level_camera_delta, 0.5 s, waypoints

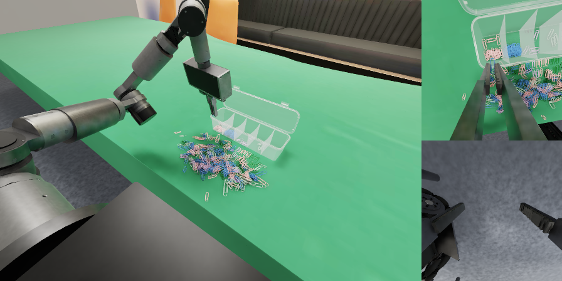R 365 945 -195, 10 99 5, 84 -6 -53, 92. L 12 357 544, 17 98 12, 66 -2 -75, 7. Base. Head 35 42. Camera 447, 0 67 74, 100 0 0

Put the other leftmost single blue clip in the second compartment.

R500500500 L559479486500498502496 B500500498 E500500
